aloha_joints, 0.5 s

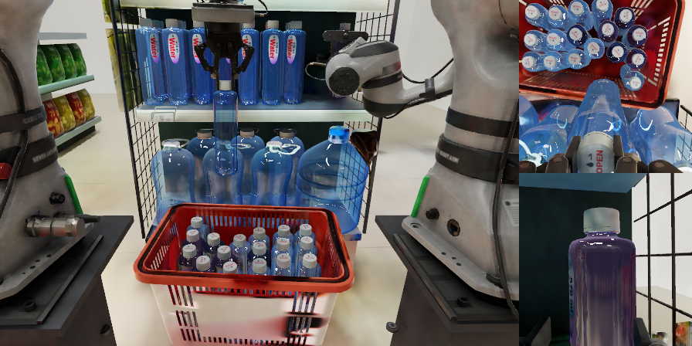R joints 108 -87 -109 -135 159 103 108, 697 -293 674, 97 -20 11, -20 -98 -2, 72. L joints -23 -7 -14 -143 -1 136 140, 373 58 625, 1 1 -100, -7 100 1, 31. Camera -424 -1 735, 92 -3 -39, -3 -100 1
[-0.400, -0.115, -0.238, -2.490, -0.011, 2.380, 2.436, 0.35, 1.880, -1.519, -1.895, -2.348, 2.770, 1.793, 1.884, 0.80]

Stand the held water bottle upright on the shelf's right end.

[-0.419, -0.188, -0.236, -2.343, -0.052, 2.162, 2.510, 0.00, 1.545, -1.418, -1.979, -2.746, 2.598, 1.919, 1.916, 0.80]
